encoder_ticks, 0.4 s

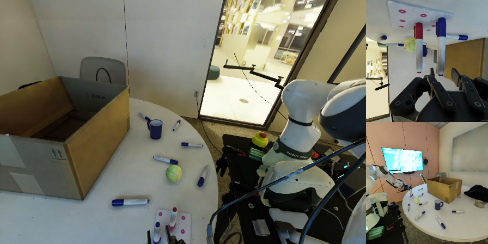R joints 76 70 -24 -68 -34 84 135, 468 374 119, 40 -88 -25, 91 41 1, 42. Camera 445 532 553, 4 -85 -53, -98 -13 14
2911,2841,1778,1274,1656,3004,3588,42

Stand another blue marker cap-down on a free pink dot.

2856,2850,1805,1392,1673,3024,3423,52
